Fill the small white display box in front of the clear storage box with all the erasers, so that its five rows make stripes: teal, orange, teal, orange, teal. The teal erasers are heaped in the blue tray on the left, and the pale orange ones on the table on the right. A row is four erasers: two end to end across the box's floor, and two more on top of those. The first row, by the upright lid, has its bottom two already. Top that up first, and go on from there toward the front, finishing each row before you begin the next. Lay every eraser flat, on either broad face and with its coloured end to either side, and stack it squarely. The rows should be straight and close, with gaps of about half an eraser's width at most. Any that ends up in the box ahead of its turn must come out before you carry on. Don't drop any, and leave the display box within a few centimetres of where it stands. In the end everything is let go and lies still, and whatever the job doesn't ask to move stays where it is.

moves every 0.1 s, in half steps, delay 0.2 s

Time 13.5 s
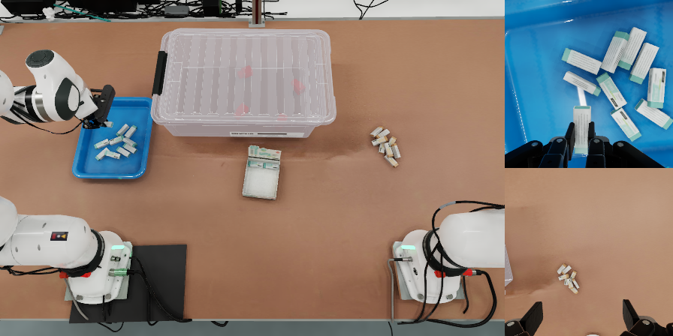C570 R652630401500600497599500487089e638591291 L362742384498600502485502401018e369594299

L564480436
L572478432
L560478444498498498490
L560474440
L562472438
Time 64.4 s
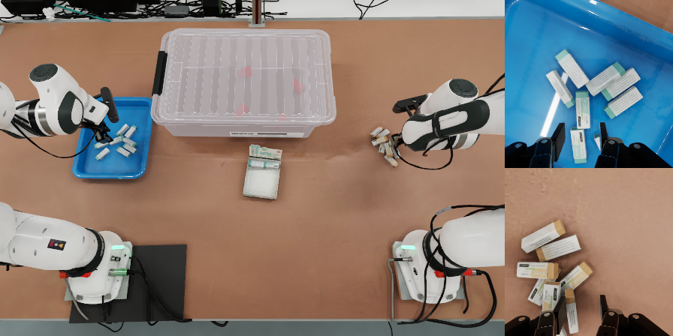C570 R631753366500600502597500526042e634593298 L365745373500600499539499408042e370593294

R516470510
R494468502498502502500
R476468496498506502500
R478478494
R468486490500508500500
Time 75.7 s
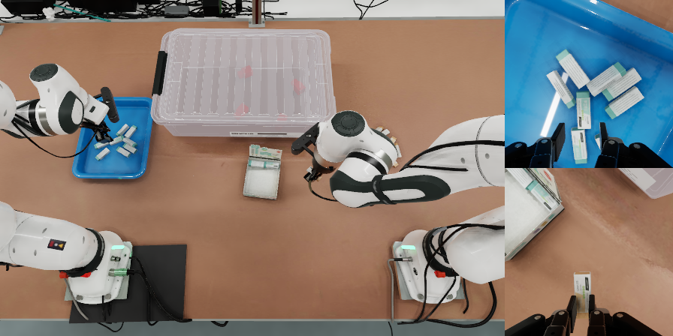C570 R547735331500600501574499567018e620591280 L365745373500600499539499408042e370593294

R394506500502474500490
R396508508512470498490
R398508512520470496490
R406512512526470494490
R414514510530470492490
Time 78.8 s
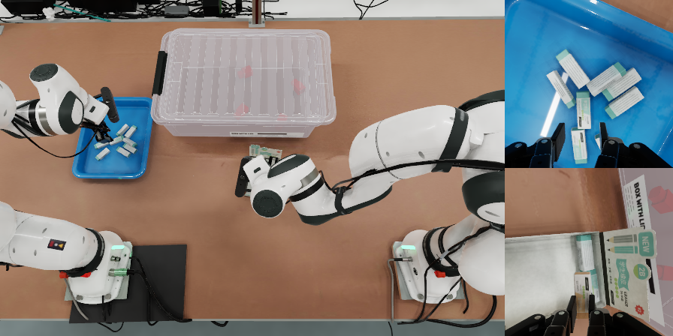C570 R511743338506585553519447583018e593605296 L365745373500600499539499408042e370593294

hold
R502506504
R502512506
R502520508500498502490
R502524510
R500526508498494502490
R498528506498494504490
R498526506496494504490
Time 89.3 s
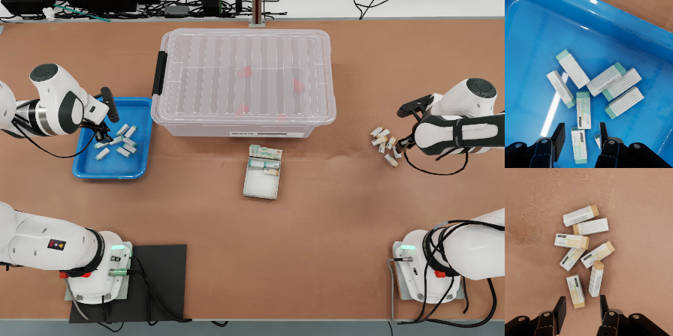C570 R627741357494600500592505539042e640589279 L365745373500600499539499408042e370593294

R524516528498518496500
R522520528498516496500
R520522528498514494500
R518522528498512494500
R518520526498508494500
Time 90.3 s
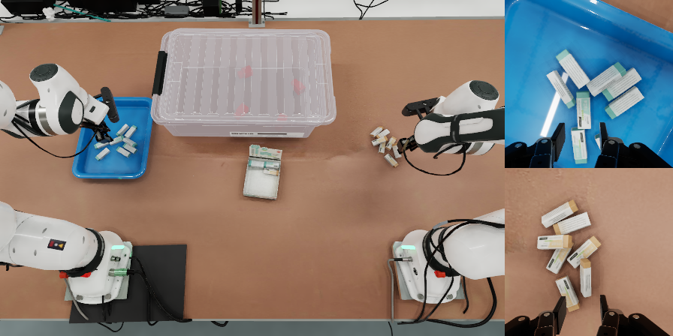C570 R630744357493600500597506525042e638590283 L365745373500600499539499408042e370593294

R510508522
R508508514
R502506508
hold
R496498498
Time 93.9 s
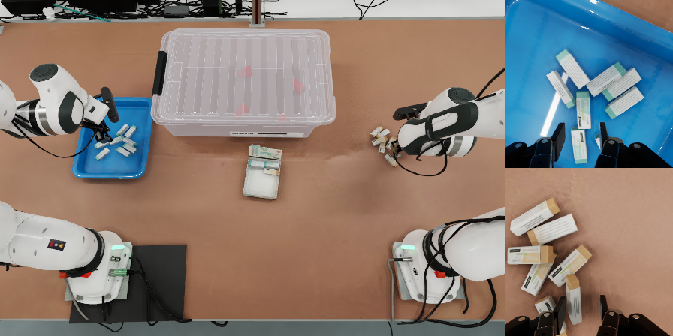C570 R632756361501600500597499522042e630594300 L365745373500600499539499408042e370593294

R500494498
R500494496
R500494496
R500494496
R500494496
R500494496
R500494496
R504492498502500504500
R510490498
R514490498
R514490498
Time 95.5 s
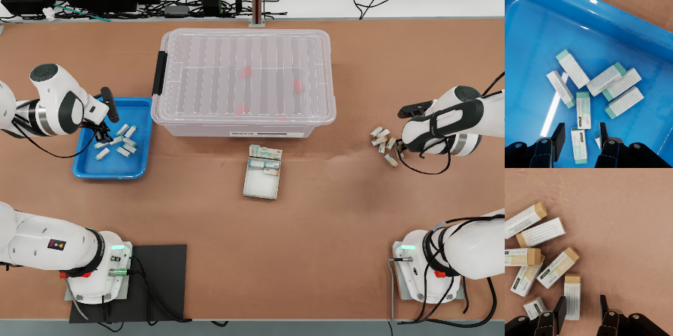C570 R635755362500600501597500522042e631594299 L365745373500600499539499408042e370593294

R502466496
R482458492
R466454488
R466464486
R474478486
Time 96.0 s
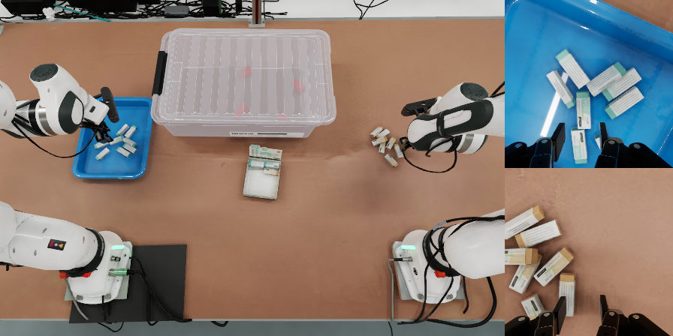C570 R637752363500600501597499524042e633593296 L365745373500600499539499408042e370593294

R484490486
R492498488
R494500488
R494500490
R494500492
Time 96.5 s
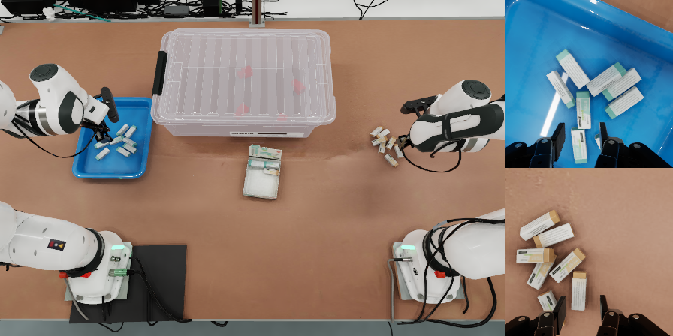C570 R634748362499600502597501524042e635591291 L365745373500600499539499408042e370593294

R496498496
hold
hold
hold
hold
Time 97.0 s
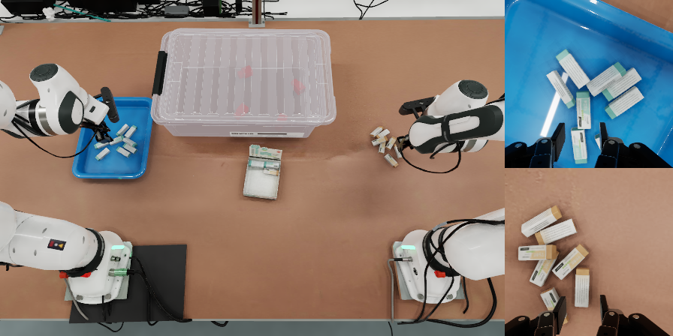C570 R633749361500600500597500523042e635591291 L365745373500600499539499408042e370593294

hold
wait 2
R496510498500506500493
R492518494500512502493
R492528494500512500494
R494534498502510500500
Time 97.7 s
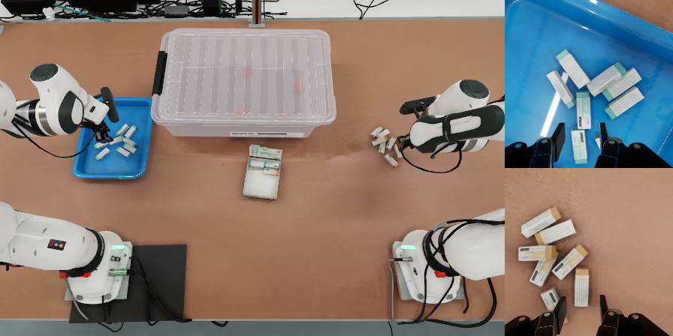C570 R633748361499600500598501521038e635591290 L365745373500600499539499408042e370593294

R496534504502506498500
R500538506502504496500
R502540508
R502542508502504494500
R502544508502502494500
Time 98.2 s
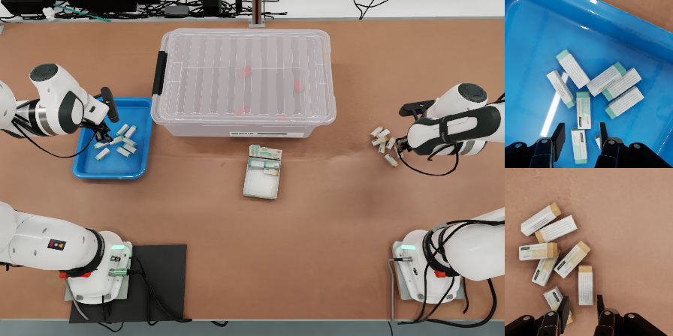C570 R632750360499600500598501517035e635591291 L365745373500600499539499408042e370593294

R502542504500502494500
R502542500
R502536502
R502530506
R504526508
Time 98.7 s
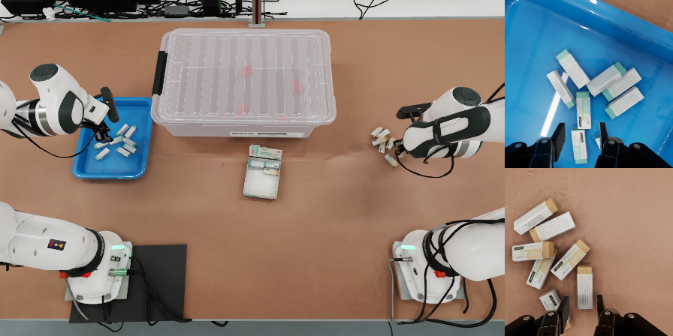C570 R632753359500600500599500517035e632593295 L365745373500600499539499408042e370593294

R504522508
R504520506
R506518504
R506512506
R506504506
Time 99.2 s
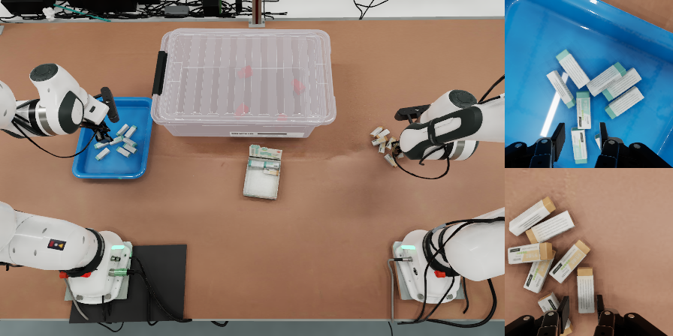C570 R631756359501600501599499515035e631594298 L365745373500600499539499408042e370593294

R504498506
R502496502
R502494500
R500494496
R500494496
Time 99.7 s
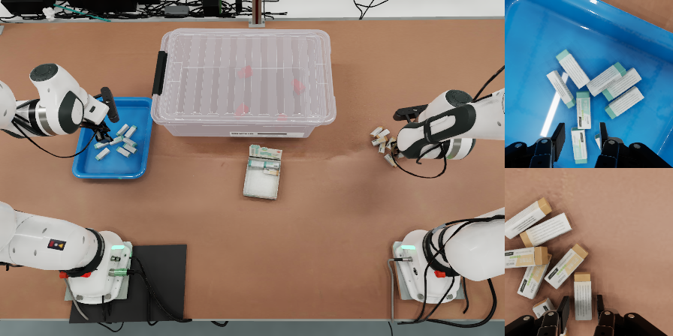C570 R632757360502600501599498516035e629595301 L365745373500600499539499408042e370593294

R498496496
R498496496
R498496496
R498496496
R498496496
R498496496498500502465
R498496496498500502465
R496496496498500502467
R496494498500500502481
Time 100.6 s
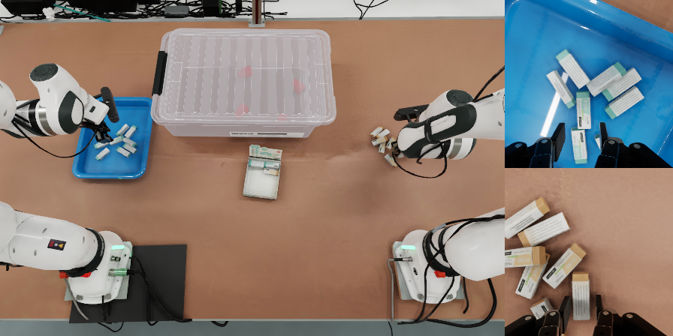C570 R633757360502600500599498516026e629595301 L365745373500600499539499408042e370593294

R496496500500500500482
R498496500500500500482
R498474500
R500452500
R478418490500498500490
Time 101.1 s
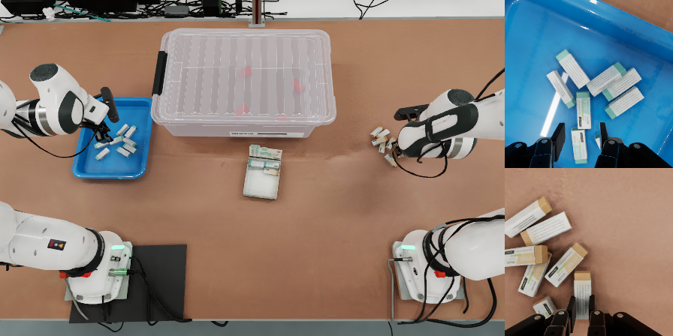C570 R632757360501600500599499517018e631594299 L365745373500600499539499408042e370593294

R454392482502498500490
R426408470504494502490
R410436458504490502490
R402468450504486502490
R426492458502490498490
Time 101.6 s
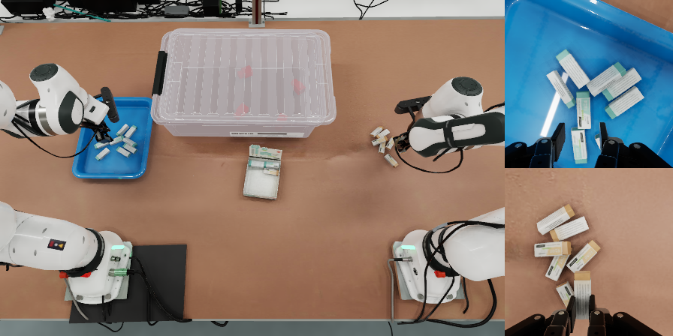C570 R626743359501600499598499521018e637590285 L365745373500600499539499408042e370593294

R430502462502490496490
R430502464500488496490
R418500464502486498490
R432498470502490498490
R426496468502490500490
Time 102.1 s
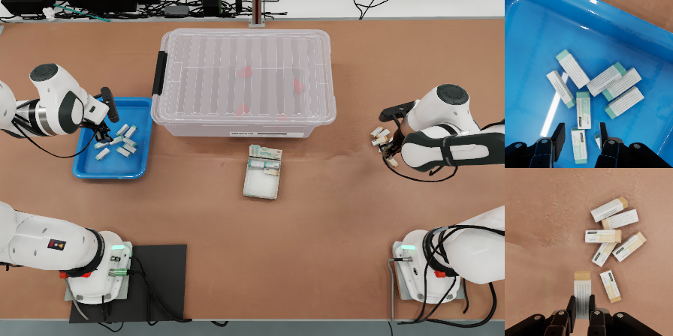C570 R612740351500600500595500530018e639589276 L365745373500600499539499408042e370593294

R422496466502490500490
R410496462500490502490
R424496466500492500490
R422498468500492500490
R418496470500492500490
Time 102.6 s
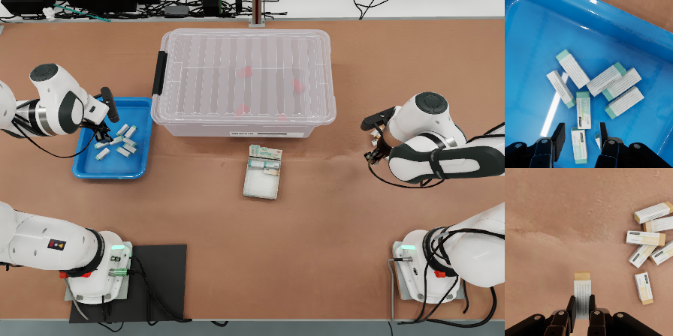C570 R598740345500600500592500540018e637589274 L365745373500600499539499408042e370593294

R406496470500490502490
R420496478500492500490
R416498482500492500490
R412500484500492500490
R400502484500490500490
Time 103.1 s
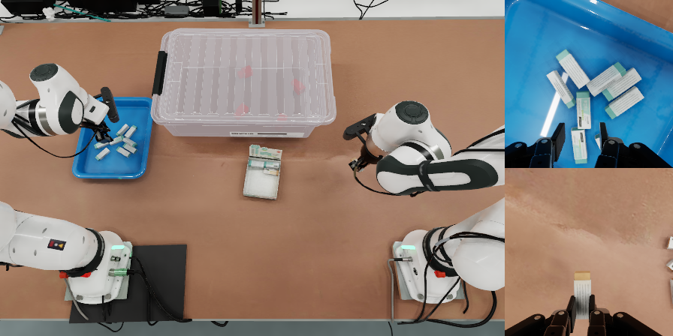C570 R585738339499600501587500548018e636589274 L365745373500600499539499408042e370593294

R414508488500492498490
R410514490502492496490
R406520494504490494490
R394522494508488492490
R410524498508492492490
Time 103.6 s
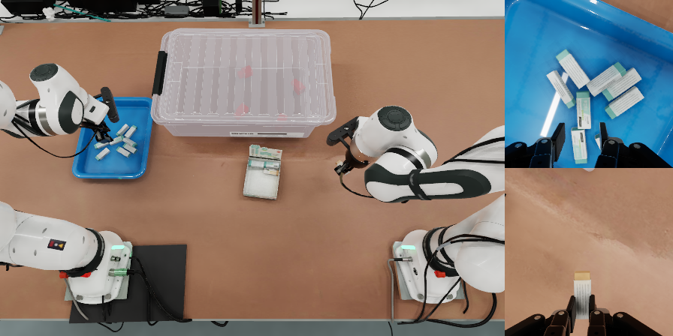C570 R571735335497600503583500556018e633589274 L365745373500600499539499408042e370593294

R406526500510490492490
R402526504514488492490
R392526506516486494490
R404526504514490496490
R400528504512490496490
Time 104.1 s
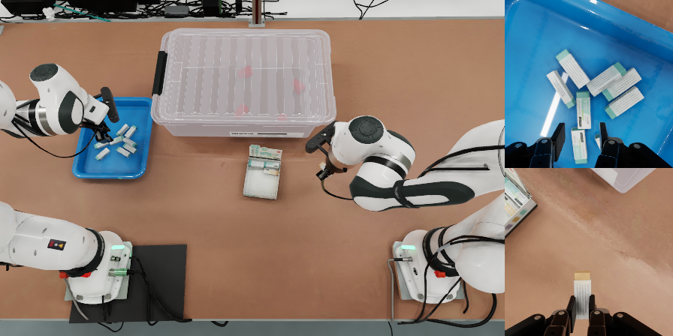C570 R557735334501599510577493563018e626590277 L365745373500600499539499408042e370593294

R396530506514488494490
R384530508516486494490
R406530504512490494490
R404532504514488492490
R402534508520482488490
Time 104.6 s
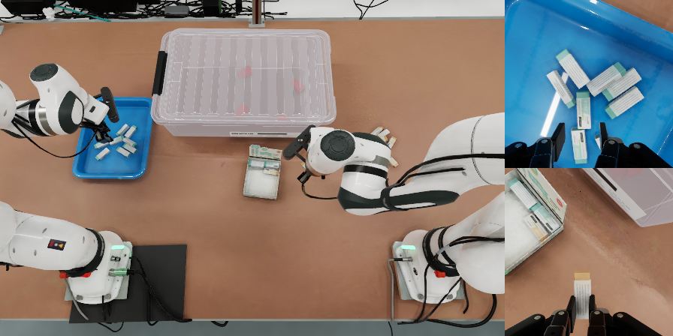C570 R542734335502598521571484569018e619591281 L365745373500600499539499408042e370593294

R390534510524480486490
R378536507526478486490
R398540504518484490490
R402544504518484488490
R406546508522480486490
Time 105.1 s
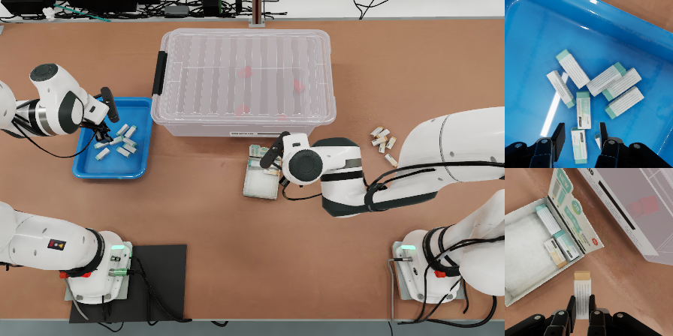C570 R528733337505594535560470574018e609595286 L365745373500600499539499408042e370593294

R406546510524478484490
R404548506524476484490
R410552502516476484490
R418554502510478486490
R438552502506484490490
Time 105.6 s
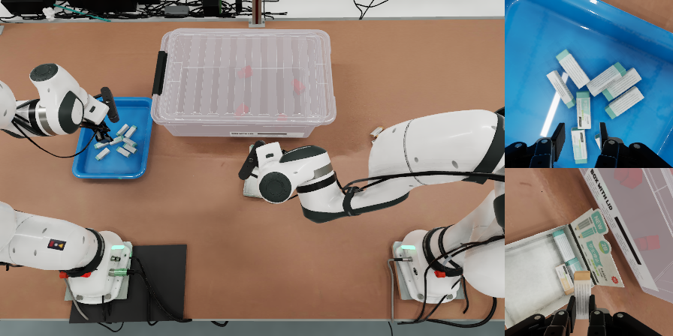C570 R515734339508587548546454576018e599600289 L365745373500600499539499408042e370593294

R446552504502480488490
R452552504500478488490
R456548500500480488490
R458550498500480488490
R462552496500480488490
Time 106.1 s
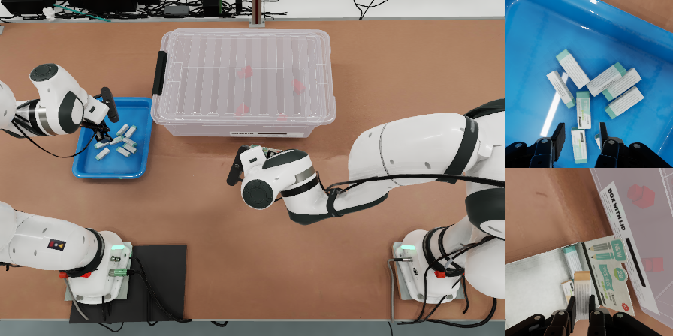C570 R507737340509586551535450579018e592604291 L365745373500600499539499408042e370593294

R464554496500480490490
R468558496500482490490
R472560498500484492490
R474558496500488494490
R476552496500490496490
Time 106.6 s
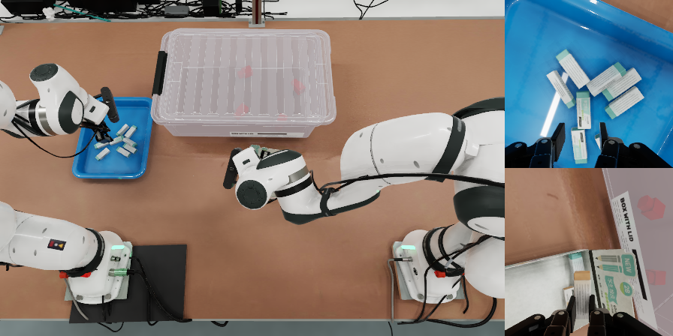C570 R504739341509585551525448582018e590606292 L365745373500600499539499408042e370593294

R478546494500492496490
R478542494500492498490
R478542494500494498490
R480542494
R482540492
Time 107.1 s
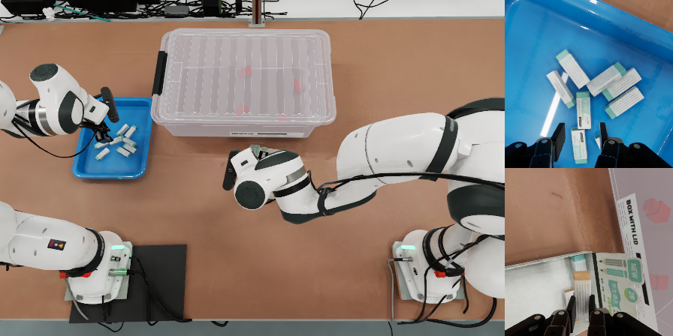C570 R504741341509585551522448583018e588608293 L365745373500600499539499408042e370593294

R486536492
R492524494
R496510496
hold
R502492500
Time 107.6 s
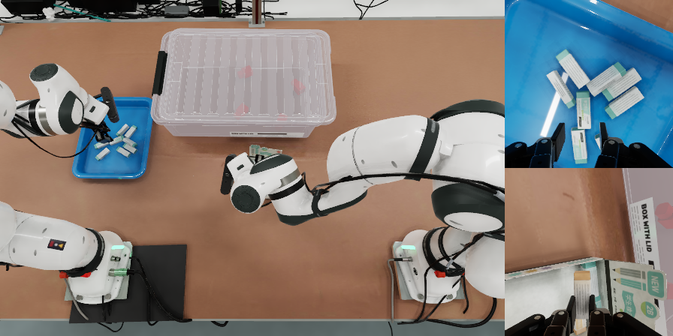C570 R501746340509585551518448583018e584611294 L365745373500600499539499408042e370593294

R504490500
R506492500
R506492500
R506492500
R506492500
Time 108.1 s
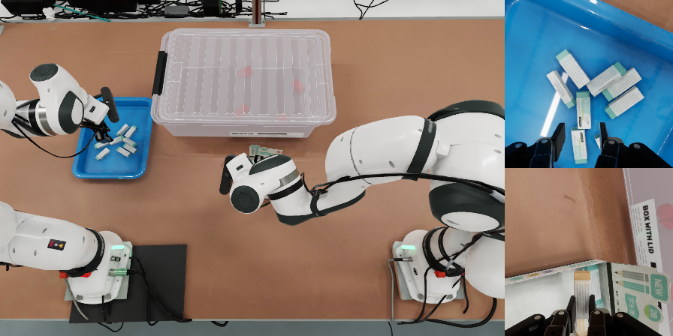C570 R501747340509585551520448583018e584612294 L365745373500600499539499408042e370593294

R508492500
R508494500
R510498498
R508500498
R506502500
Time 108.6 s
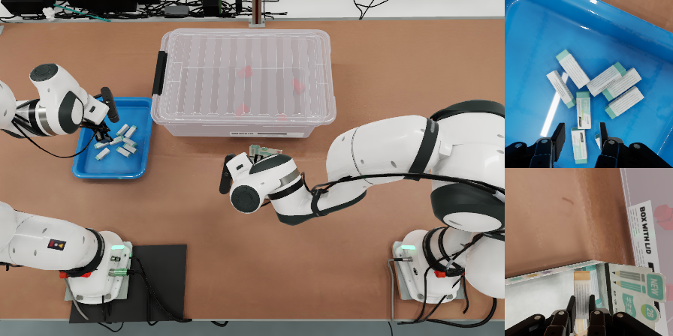C570 R500746340508585552520448583018e584611294 L365745373500600499539499408042e370593294

hold
hold
hold
hold
hold
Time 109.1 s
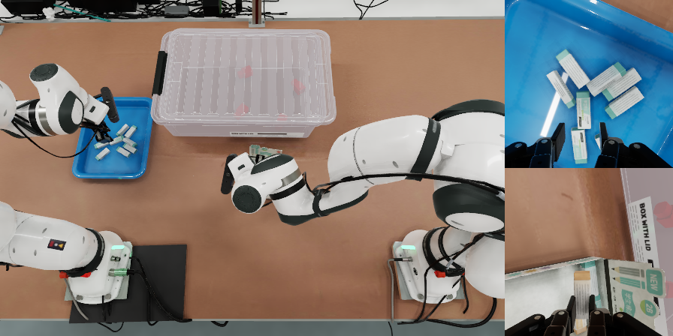C570 R502746340509585552520448583018e585611294 L365745373500600499539499408042e370593294

R500506500
R500512502
R500516504
R500522506500498498490
R498526506500496498490
R494530506500494496490
R490534506498492496490
R488536506498492496490
R488536504498490496490
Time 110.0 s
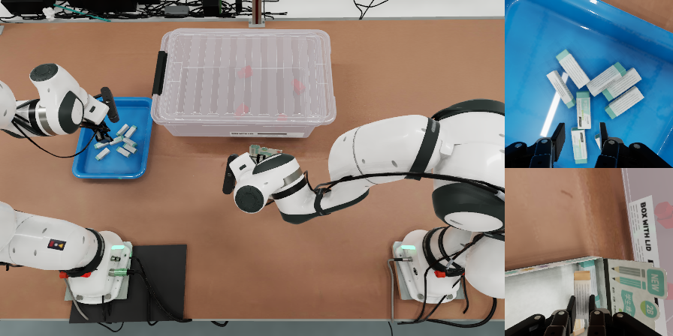C570 R503747341508585552518447583018e585611294 L365745373500600499539499408042e370593294

R486536504498490496490
R488530504498492496490
R488526504498494496490
R488520504
R488518504
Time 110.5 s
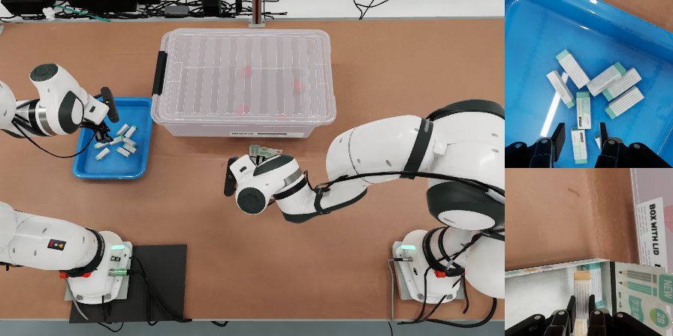C570 R502750341507585552515447584018e584612295 L365745373500600499539499408042e370593294

R488518504
R488518504
R488516504
R488512506
R490508506
R494502504
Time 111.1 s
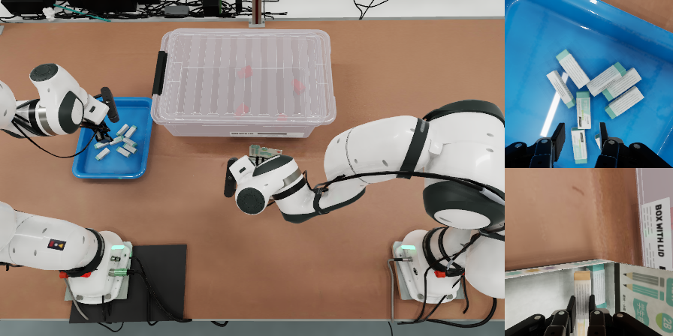C570 R502752341507585552513448584018e583613296 L365745373500600499539499408042e370593294

hold
hold
R502496498
R502496498
R502496498
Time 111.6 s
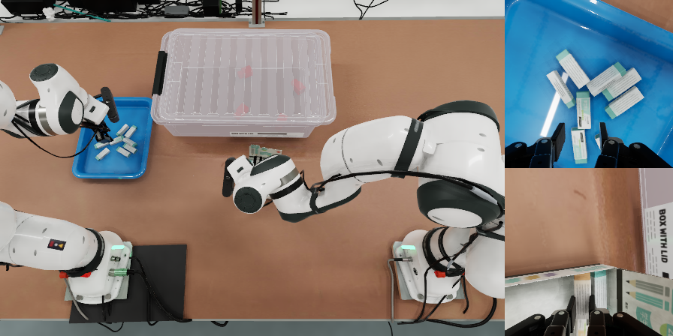C570 R501753342507585552512448584018e581615296 L365745373500600499539499408042e370593294

R502496498
R502496498
R502496498
R502496498
R502496498
R500498500500504502490
R498502500502506506490
R500504502502502504490
R502508502502500502490
R502508502
R502508502
R502508502
R502508502
R502508502
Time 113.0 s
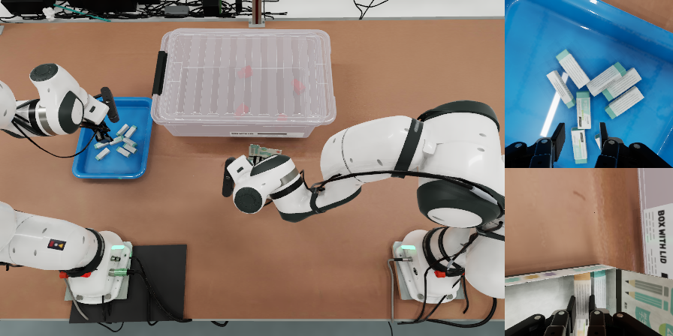C570 R500753342506585552512447584018e581615296 L365745373500600499539499408042e370593294

R502508502
R502510500
R502510500
R502508498
R502506498
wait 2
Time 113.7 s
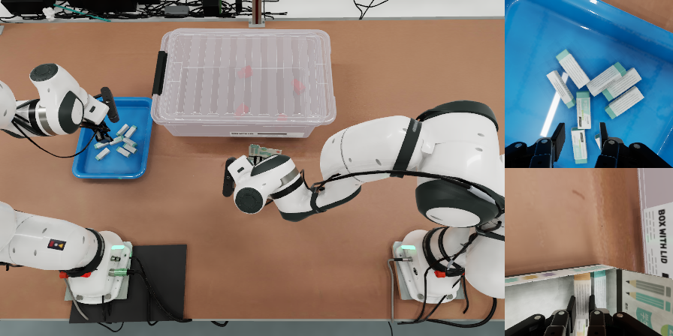C570 R501754342506585553512447584018e581615297 L365745373500600499539499408042e370593294

hold
hold
R500498498500500500514
hold
hold
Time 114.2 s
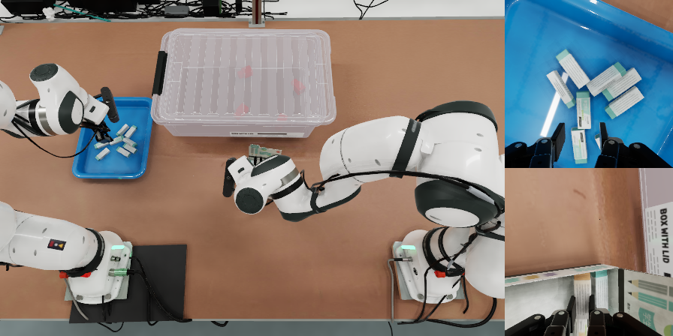C570 R501754342506585553513447584018e581615297 L365745373500600499539499408042e370593294

R500498500500500500495
R500488494500500500490
R500478488500500500491
R502446480
R508412474498502500500
